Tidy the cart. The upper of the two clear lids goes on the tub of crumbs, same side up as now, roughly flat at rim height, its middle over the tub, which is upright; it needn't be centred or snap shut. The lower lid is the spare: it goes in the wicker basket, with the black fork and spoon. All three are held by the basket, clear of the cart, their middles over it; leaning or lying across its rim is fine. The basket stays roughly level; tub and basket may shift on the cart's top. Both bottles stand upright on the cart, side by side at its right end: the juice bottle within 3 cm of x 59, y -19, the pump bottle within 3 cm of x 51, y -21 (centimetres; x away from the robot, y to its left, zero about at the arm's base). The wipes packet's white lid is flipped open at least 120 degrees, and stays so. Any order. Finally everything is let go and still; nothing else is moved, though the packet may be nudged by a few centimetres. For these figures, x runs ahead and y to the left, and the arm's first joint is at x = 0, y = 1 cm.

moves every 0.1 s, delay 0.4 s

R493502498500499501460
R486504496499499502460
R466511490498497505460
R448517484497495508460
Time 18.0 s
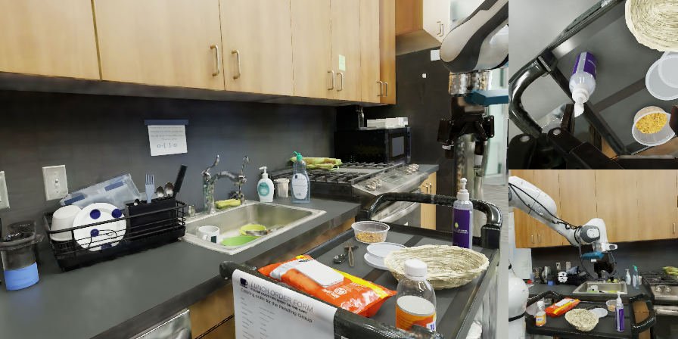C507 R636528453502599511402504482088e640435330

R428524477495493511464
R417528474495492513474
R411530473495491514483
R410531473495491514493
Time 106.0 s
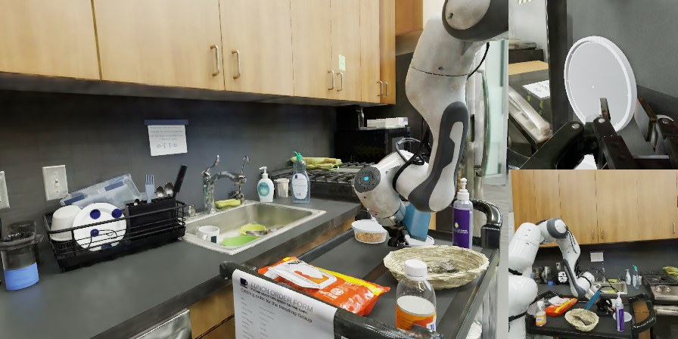C507 R612590483554566553454576453031e606454385

R500501496
R500501496
R500501496
R500501496
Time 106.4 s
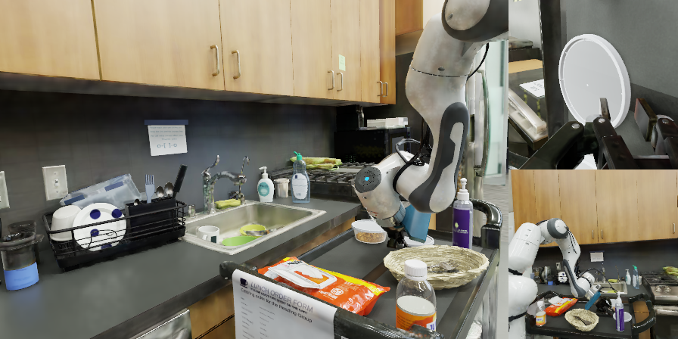C507 R611591482553567553453575453031e607454386

R500501496
R500501496
R501500497
R501500497
R501500497
R502499498
R503498499
R506498501
R509498504
R511498506
R512498508
R512498509
R511498511
R511498513
R510498514
R511497516501499498500
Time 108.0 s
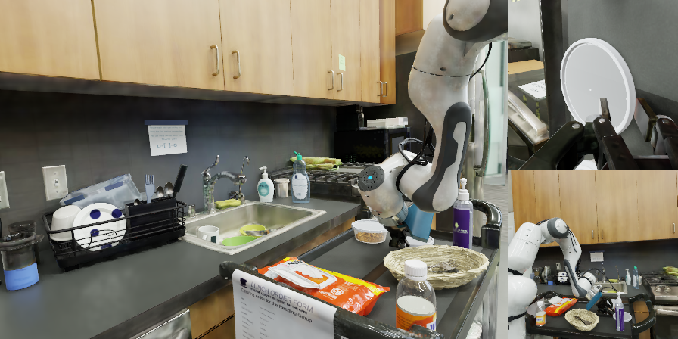C507 R614591483552567552452574453030e608454386

R510497518501499497500
R510497520502499496500
R510498521503499496500
R511498521504499495500
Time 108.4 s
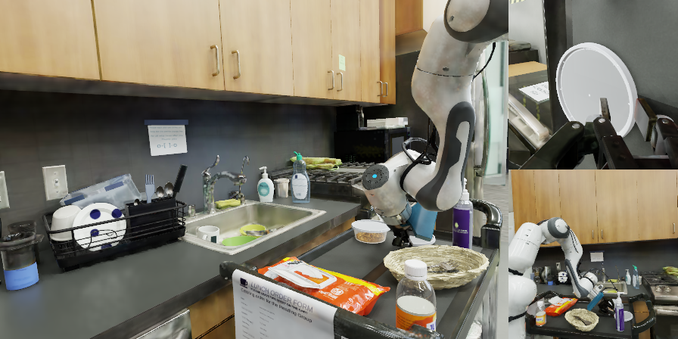C507 R617591484552568552451574453030e609454387

R511497521504499495500
R511497521504500496500
R511496521504500496500
R512496521503500497500
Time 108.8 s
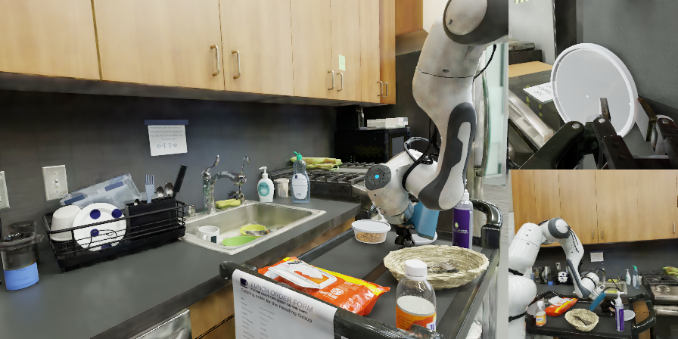C507 R620591487553566553453575453030e609455388

R512497521503500497500
R512497521502500497500
R511498521
R511498521
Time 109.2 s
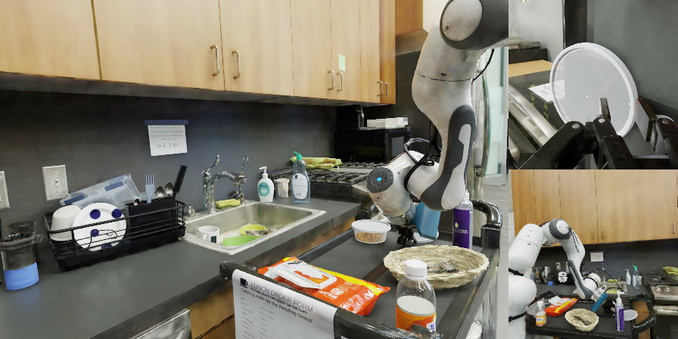C507 R622591490554564555455577455030e609456389

R510498521
R510499522
R510498522
R509498521
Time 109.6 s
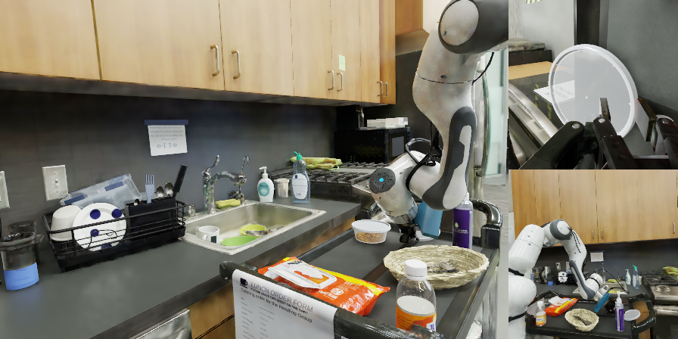C507 R626590493555563555455578456030e609457391

R508498519
R506498516
R503498514
R501498512
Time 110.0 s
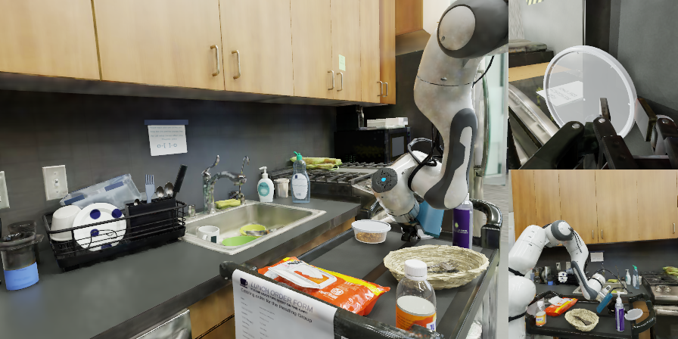C507 R629590496556562555455578457030e610459392

R500498511
R500497511
R501497511
R501498509
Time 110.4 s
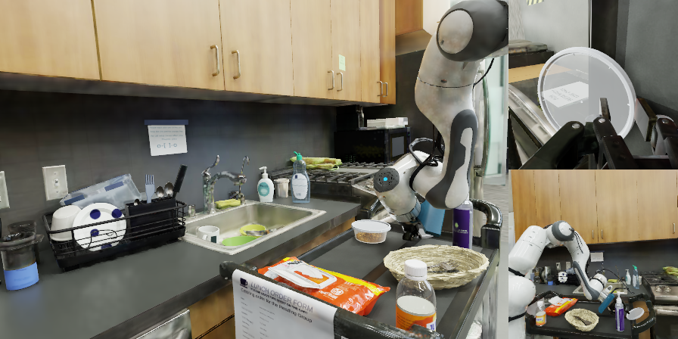C507 R631590497556562555455578457030e611459393

R501498507
R500498507
R500498507
R500498507
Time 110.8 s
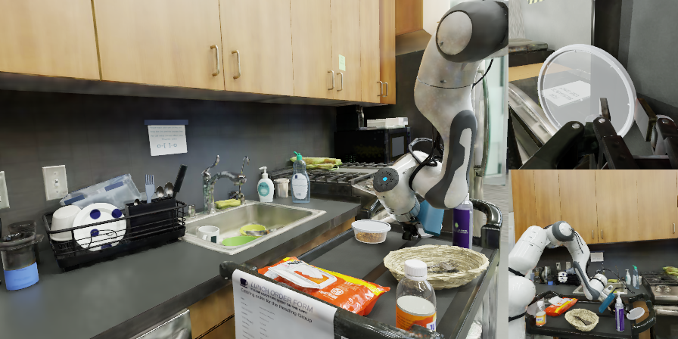C507 R631590498555562555455578457030e610460393

R500498506
R500498506
R500498505
R500499504
R500499504
R500499503
R500499502
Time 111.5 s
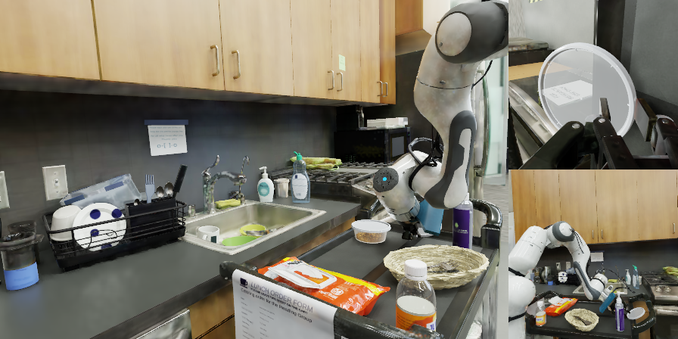C507 R631590499556562556456579456030e610460394

R499499502
R499499502
R499499502
R499499502
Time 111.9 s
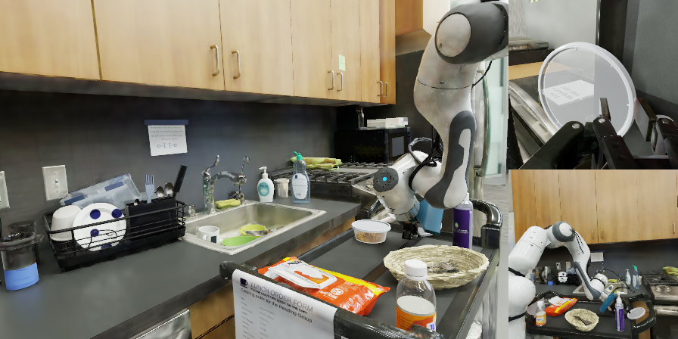C507 R631590500556562556457579456030e610460394

R499499502
hold
hold
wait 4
R501500500
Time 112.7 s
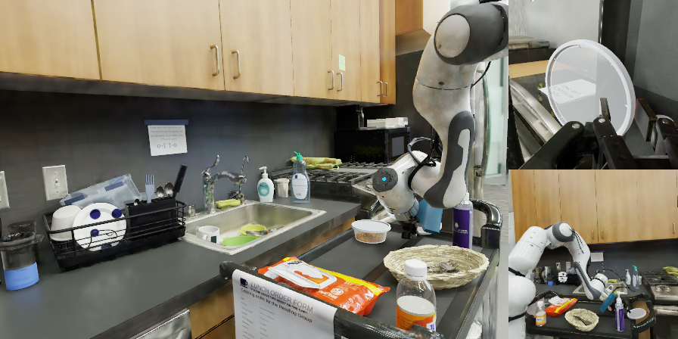C507 R631590500556561556457579456030e610460394

R502499501
R502499502
R502498503
R502499503
R502499503
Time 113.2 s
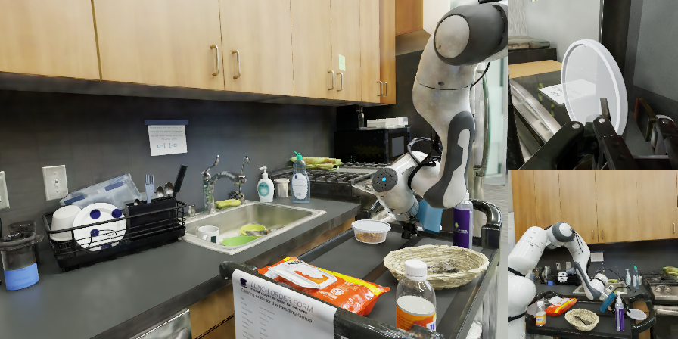C507 R631590500556561556457579456030e610461394

R502500502
R501500502
hold
hold
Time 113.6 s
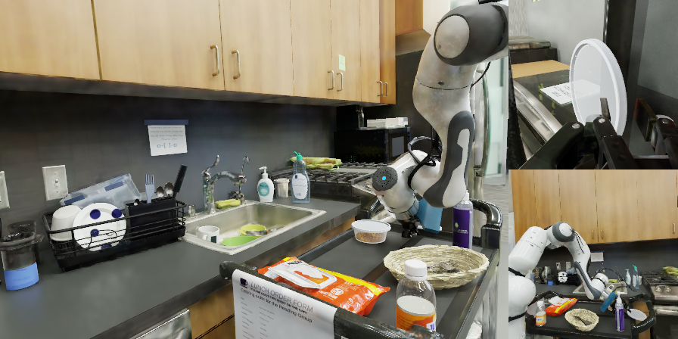C507 R631589501556561556458579456030e610461394

hold
hold
hold
hold
